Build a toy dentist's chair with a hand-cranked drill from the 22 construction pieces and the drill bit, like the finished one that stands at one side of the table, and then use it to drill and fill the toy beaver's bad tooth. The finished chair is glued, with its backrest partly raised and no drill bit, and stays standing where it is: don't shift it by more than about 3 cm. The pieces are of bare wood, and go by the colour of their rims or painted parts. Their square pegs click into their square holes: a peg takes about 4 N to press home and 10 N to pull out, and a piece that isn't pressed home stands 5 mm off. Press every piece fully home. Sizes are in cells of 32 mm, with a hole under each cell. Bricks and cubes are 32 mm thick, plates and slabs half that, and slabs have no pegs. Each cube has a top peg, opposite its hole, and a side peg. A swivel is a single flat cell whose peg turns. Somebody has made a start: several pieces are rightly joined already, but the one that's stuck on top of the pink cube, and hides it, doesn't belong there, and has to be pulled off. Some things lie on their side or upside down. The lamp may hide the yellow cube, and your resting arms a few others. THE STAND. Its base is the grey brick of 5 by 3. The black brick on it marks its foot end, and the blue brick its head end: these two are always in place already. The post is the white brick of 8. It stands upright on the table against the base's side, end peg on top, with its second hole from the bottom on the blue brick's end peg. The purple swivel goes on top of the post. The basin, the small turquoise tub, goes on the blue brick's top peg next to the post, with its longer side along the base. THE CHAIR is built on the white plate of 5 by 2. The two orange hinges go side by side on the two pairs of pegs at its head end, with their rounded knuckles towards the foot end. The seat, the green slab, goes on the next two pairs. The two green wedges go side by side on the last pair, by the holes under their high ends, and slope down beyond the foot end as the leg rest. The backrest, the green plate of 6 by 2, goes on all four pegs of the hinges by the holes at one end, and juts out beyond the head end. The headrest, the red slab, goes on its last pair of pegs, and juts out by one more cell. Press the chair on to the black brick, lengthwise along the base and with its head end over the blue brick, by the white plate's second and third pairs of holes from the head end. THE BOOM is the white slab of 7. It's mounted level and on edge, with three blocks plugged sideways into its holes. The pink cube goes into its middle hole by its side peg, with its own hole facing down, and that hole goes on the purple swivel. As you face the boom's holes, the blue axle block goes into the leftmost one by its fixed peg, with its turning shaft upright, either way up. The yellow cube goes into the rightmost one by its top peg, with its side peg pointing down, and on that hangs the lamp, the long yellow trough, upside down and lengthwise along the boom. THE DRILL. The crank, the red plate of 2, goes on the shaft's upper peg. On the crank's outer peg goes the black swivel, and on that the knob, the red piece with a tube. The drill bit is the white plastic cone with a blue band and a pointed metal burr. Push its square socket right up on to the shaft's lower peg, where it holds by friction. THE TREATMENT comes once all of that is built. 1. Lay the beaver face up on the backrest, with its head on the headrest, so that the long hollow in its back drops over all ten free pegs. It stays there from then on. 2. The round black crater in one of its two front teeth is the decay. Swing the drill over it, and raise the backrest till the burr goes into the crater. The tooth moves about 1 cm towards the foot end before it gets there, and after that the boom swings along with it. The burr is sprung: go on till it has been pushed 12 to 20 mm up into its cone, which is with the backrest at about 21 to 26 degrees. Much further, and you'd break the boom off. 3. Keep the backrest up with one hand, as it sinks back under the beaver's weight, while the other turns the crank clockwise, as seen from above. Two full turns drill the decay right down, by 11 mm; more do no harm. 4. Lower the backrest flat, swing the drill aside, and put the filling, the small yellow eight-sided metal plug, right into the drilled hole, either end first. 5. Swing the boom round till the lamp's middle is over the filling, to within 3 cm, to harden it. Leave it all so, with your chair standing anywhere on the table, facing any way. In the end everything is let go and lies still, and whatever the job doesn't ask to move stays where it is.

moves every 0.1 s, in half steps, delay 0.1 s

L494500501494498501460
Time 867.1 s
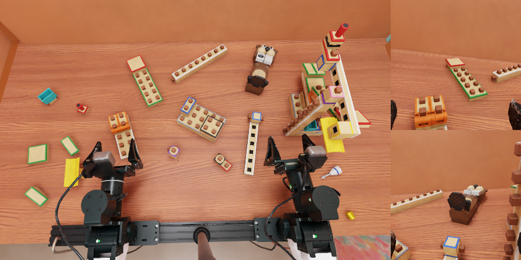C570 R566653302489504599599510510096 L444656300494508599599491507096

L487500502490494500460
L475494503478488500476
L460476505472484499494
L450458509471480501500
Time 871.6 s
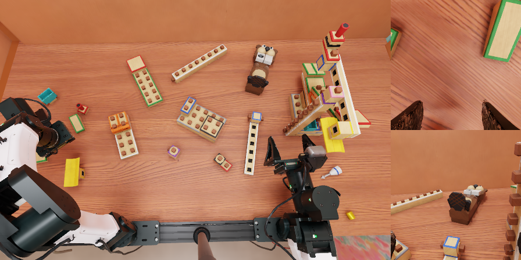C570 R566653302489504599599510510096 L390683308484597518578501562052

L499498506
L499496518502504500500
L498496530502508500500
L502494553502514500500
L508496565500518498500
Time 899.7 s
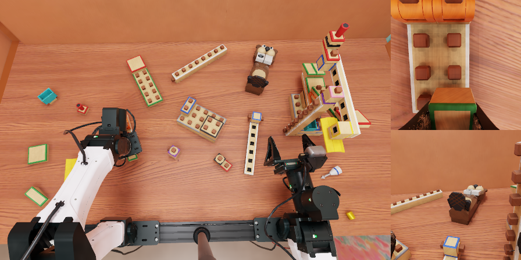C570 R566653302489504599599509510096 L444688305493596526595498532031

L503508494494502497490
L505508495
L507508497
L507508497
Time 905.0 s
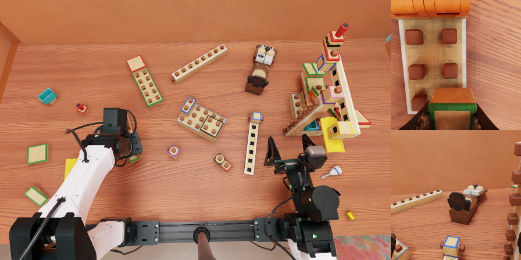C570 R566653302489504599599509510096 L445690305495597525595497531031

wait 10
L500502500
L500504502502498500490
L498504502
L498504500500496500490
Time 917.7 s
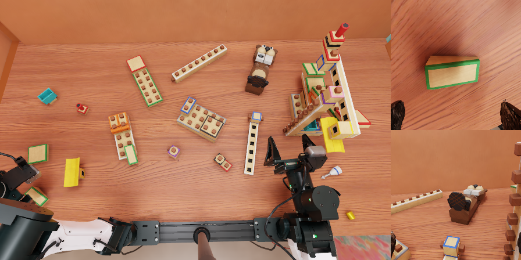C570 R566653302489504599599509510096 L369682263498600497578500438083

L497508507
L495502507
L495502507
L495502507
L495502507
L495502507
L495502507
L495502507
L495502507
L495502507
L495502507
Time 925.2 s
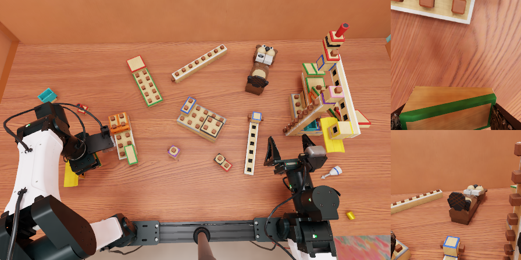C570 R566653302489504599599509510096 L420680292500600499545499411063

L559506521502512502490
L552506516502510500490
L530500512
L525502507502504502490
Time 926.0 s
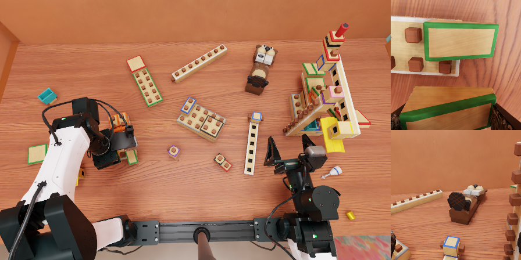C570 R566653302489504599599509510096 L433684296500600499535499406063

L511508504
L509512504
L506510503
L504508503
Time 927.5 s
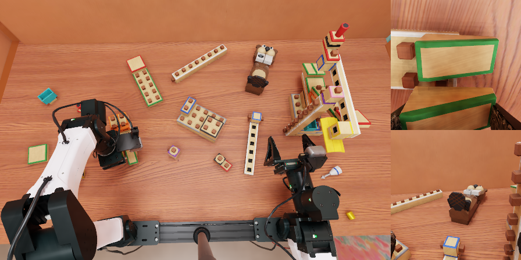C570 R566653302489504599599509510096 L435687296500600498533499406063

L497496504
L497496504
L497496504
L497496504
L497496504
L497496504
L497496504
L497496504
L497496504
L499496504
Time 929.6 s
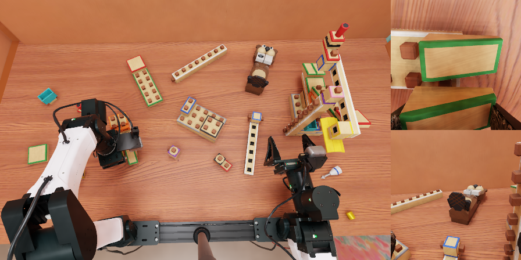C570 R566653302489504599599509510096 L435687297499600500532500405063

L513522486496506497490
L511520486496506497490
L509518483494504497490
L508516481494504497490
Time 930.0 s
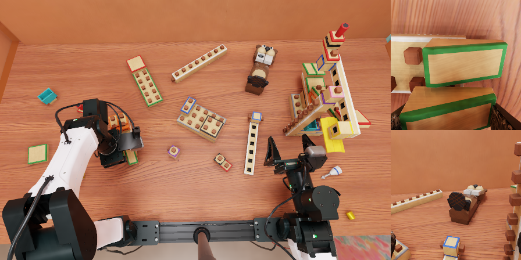C570 R566653302489504599599509510096 L435688298498600501531502405063

L508516481494504497490
L508516481494504497490
L508516481494504497490
L508516481494504497490
L507512487496504497490
L505506493
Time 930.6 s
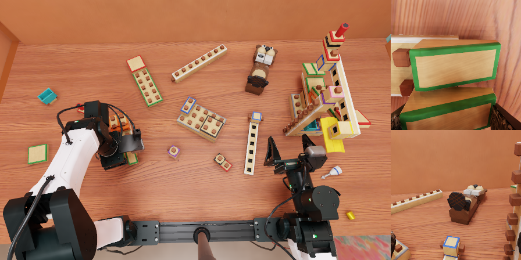C570 R566653302489504599599509510096 L436690296499600499530500405063

L505502497
hold
hold
hold
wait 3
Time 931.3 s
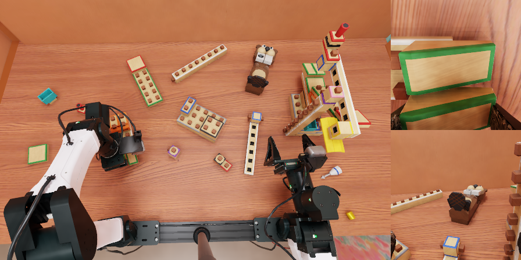C570 R566653302489504599599509510096 L436690295499600499529499404063

hold
L502504502
L502508502502500498490
L500506500
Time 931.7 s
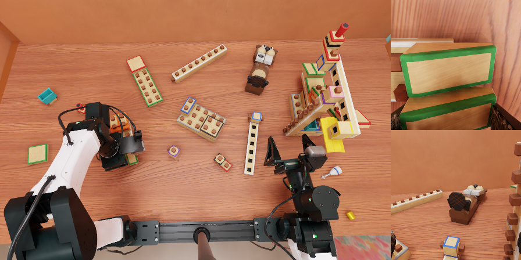C570 R566653302489504599599509510096 L436691296500600500529500404063

L500504498
hold
hold
L500504498
L500506498
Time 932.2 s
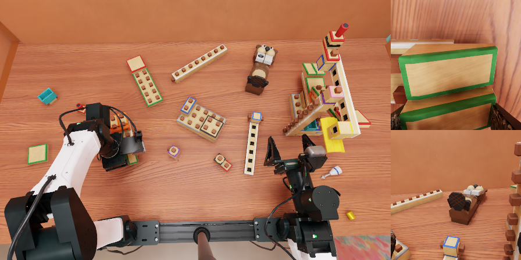C570 R566653302489504599599509510096 L437691296500600500529500404063

L500504498
L500504498
hold
L500504498498496500490
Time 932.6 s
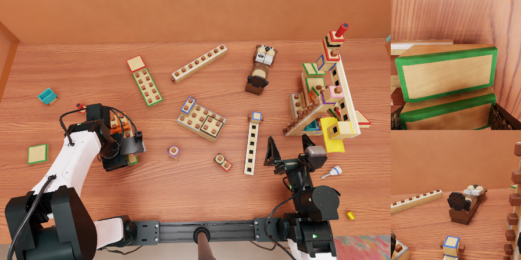C570 R566653302489504599599509510096 L437692295500600500529500404063

L500502498500500500490
L502504500500502498490
L500504500
L498502502500502500490
L498504500500498500490
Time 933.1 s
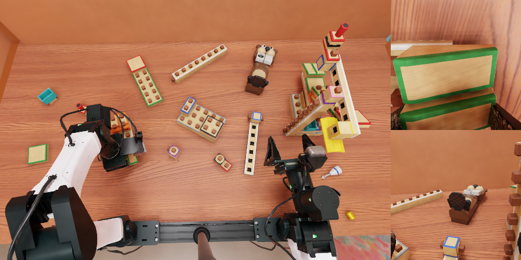C570 R566653302489504599599509510096 L437692295500600501529500404063

L498504500498496502490
L498504500
L498504500500498500490
L498504500
L498504500
L500504500
L500504500
L498504498
L498504500
L500504500
L498504500
L500504498
L502504498498496498490
L502504498
L502504498
L502504500
L502506500
L500506498
L499506496496500499490
L501506494
L503508493
L503508494496498497490
L505508497496494497490
L503508496
L501508494496498499490
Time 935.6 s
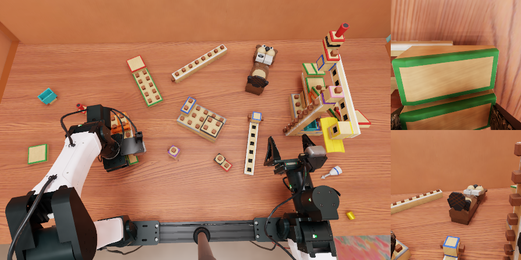C570 R566653302489504599599509510096 L437693295501600501530501404063

L501506494
L499506494
L499504494
L499504494
L501504494
L501504494
L499504494
L499506494
L501504494
L501504494
L499504494
L501504494
L501504494
L499504494
L499504494
L501504494
L499504494
L499504494
L501504494
L501504494
L501504494
L499504494
L499504494
L501504494
L501504494
L500514488492500499490
L504524480486498497490
L505532474482498497490
L506536471480498496490
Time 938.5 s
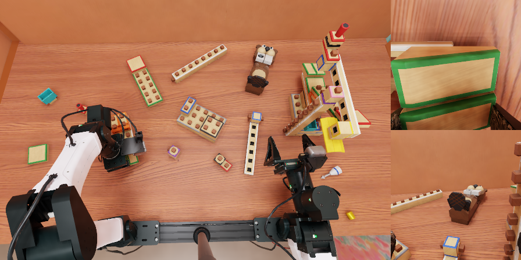C570 R566653302489504599599509510096 L437693295501600500530500405063

L506536467480500496490
L504530470479500494490
L504528470475500491490
L503526472483500491490
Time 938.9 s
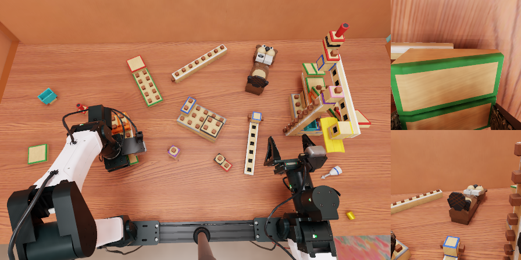C570 R566653302489504599599509510096 L437694295501600499531498405063

L506528471494502491490
L506530469494502497490
L509534463491502502490
L509532465483502505490
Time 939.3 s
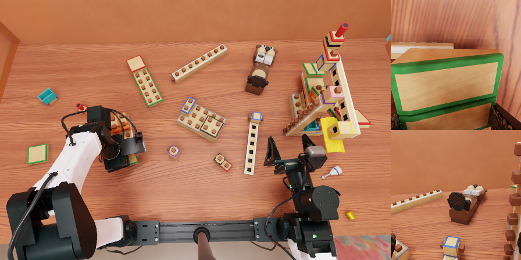C570 R566653302489504599599509510096 L437694295502600501531500405063

L508530467476502508490
L506528471471500501490
L502524476472500495490
L503524474481500494490
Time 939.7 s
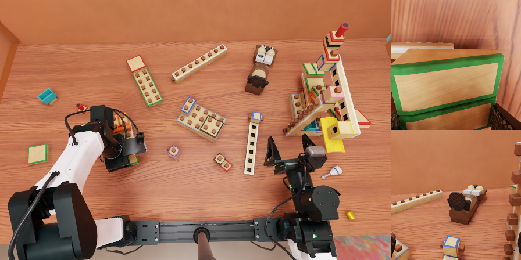C570 R566653302489504599599509510096 L437694295499600499530499405063

L503526472489498494490
L506528471489500494490
L506530467487500493490
L506530469485500493490
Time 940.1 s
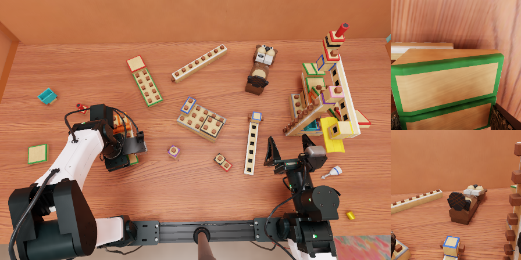C570 R566653302489504599599509510096 L437694295499600498530498405063

L506530467485500493490
L506530469485500493490
L506530469485500495490
L506530469485500495490
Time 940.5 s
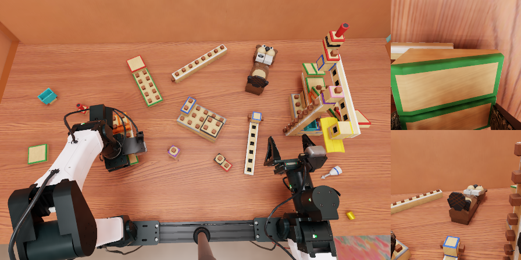C570 R566653302489504599599509510096 L437694295500600498530498405063

L506530469485500495490
L503512484493500497490
L500496502500500498490
L500496502
hold
L500496500500500498514
L500496500500500498509
L500496502500500498507
L498496502
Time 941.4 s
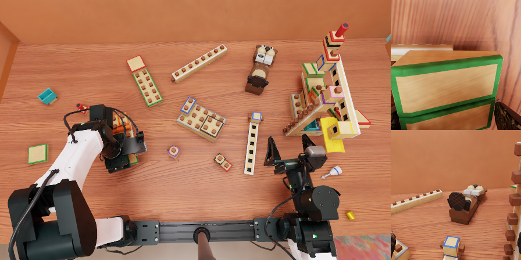C570 R566653302489504599599509510096 L438694295501600499530498405072

L496496501
L496496501
L496496501
L494496501
L494496501
L494496501
L496496501
L496496501
L496496501
L496496501
L495496503
L495496503
L495496503
L495496503
L495496503
L495496503
L495496503
L495496503
L495496503
L495496503
L497496504
L497496506
L497496506
L497496506
L497496506
L497496506
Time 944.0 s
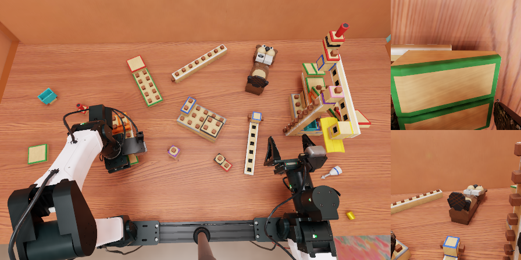C570 R566653302489504599599509510096 L438694295502600498530498405072

L497496506
L497498504
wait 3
L500480502
L498460502
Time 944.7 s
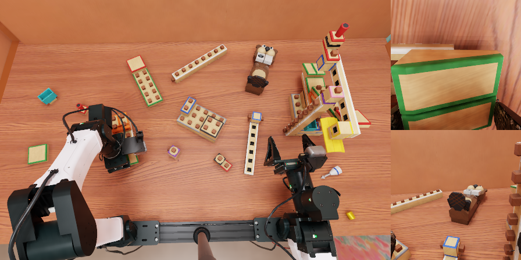C570 R566653302489504599599509510096 L438694295502600498530498405071

L497444506
L496436509506500501500
L496456509
L499478508
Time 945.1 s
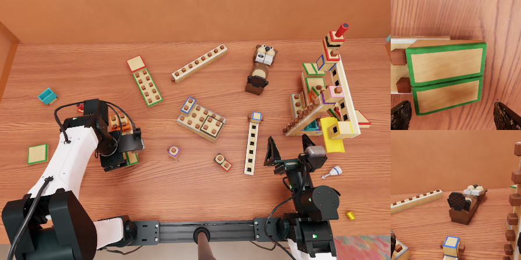C570 R566653302489504599599509510096 L437686295502600497530497405071

L500494502
hold
hold
hold
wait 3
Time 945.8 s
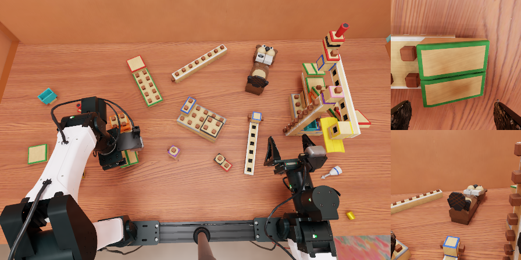C570 R566653302489504599599509510096 L437684296502600498530498405071

hold
hold
hold
L498492502500498500500
L493486505500496500500
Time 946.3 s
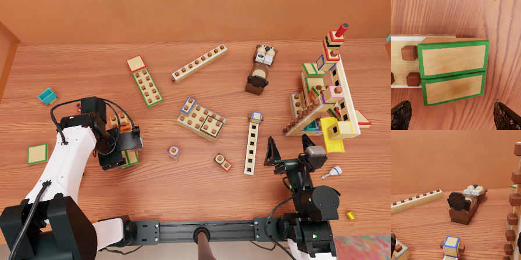C570 R566653302489504599599509510096 L437684296502600498530498405071

L478478520502484500512
L463474534502474500512
L446480541500462500506
L437492541498452500500
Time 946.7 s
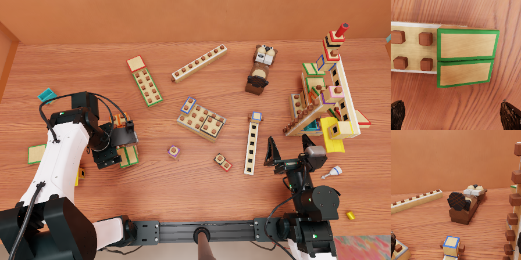C570 R566653302489504599599509510096 L433679299501600500537500407082

L430498538496448499500
L426498537496446499500
L420500534496446499500
L419502530496446499500
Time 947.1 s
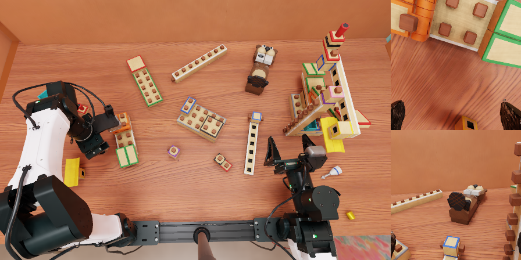C570 R566653302489504599599509510096 L421676305501600501560500420082

L446506518496460499500
L446508514496462499500
L437510513494458499500
L445512512496464499500
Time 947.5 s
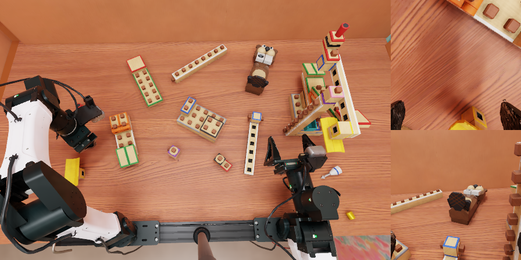C570 R566653302489504599599509510096 L410675308500600501575500434082

L439514509496462499500
L433514508496458499500
L442514507496464499500
L439518501494462497500
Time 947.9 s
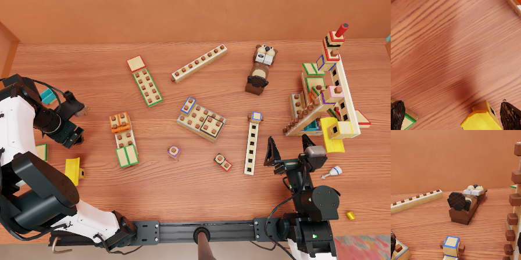C570 R566653302489504599599509510096 L399675310500600502587501450082

L433518500494460497500
L441518501496464499500
L438520496496462497500
L432520493496460497500
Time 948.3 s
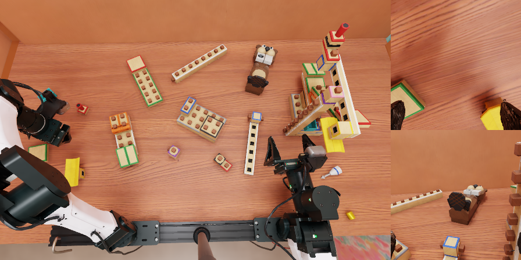C570 R566653302489504599599509510096 L389675309499600501594501467082

L438520494496464497500
L437524488496462497500
L434526486496460497500
L441524489496464497500
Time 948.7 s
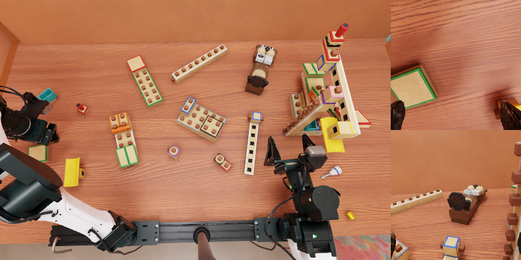C570 R566653302489504599599509510096 L378675308499600501599501484083

L442528483496464497500
L446528484496466497500
L450526483496468497500
L457528482496470497500
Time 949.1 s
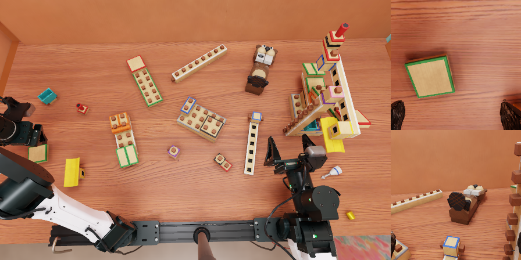C570 R566653302489504599599509510096 L368676305498600501600502501083

L464530485496476497500
L470530488496478497500
L477528492495484495500
L483530495495486495500
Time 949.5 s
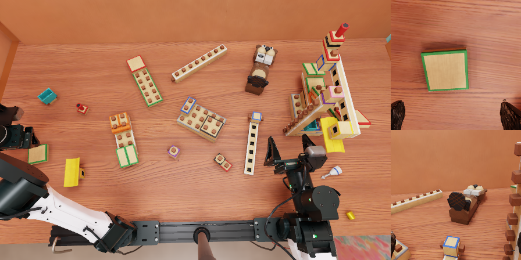C570 R566653302489504599599509510096 L363677302498600501599501512083

L486534497496488497500
L489538496496490497500
L491538496494492497500
L495544495495492495500
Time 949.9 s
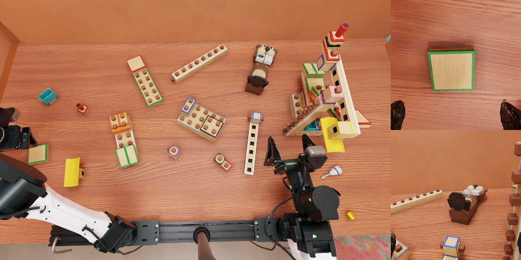C570 R566653302489504599599509510096 L361678302498600502599502516083

L497548495495494495500
L499544496495494495500
L505544493493494493500
L510544492492496490500
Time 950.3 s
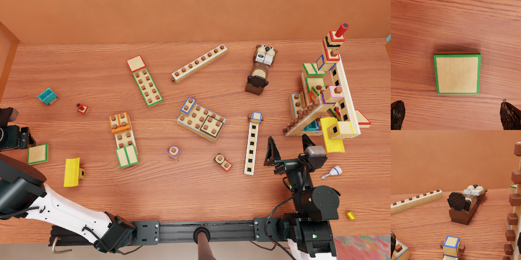C570 R566653302489504599599509510096 L359678302496600503599503517083

L510544492492496490500
L508544491492496490500
L508542491492496490500
L508540491493496493500
L508538491493496493500
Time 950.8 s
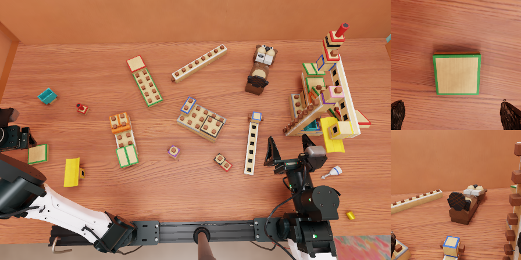C570 R566653302489504599599509510096 L359679302497600502599503517083

L508538491493496493500
L508538491493496493500
L508538491493496493500
L508538491493496493500
L508538491493496493500
L507532493493496493500
L505524495495496495500
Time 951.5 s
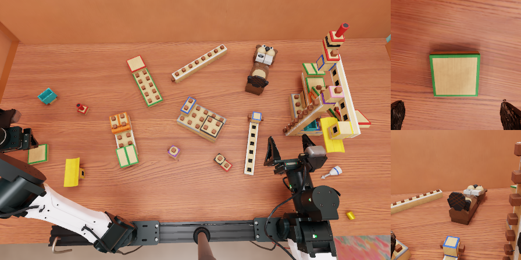C570 R566653302489504599599509510096 L360682302499600501598501518083

L503512496
L502504498
hold
hold
